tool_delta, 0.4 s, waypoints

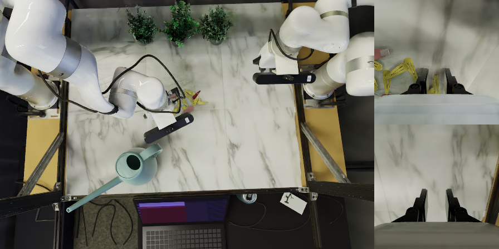R 282 841 352, 0 100 0, 100 0 3, 25. L -99 950 213, 0 100 0, -89 0 -45, 23. Camera 967, 0 98 17, 100 0 0

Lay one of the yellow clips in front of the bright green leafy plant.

R500500500500500500499 L497496506500500500499
